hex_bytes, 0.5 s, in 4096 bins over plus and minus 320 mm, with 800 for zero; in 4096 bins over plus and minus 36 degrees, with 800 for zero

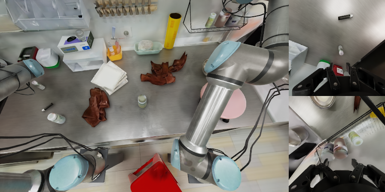R 555 414 840, 28 84 46, -87 2 49, 87. L -732 569 418, -31 87 39, -79 -1 -61, 52. Camera 746, 0 90 43, 100 0 0

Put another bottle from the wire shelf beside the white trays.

8008008008008008000008007F67FD80D7F5809687
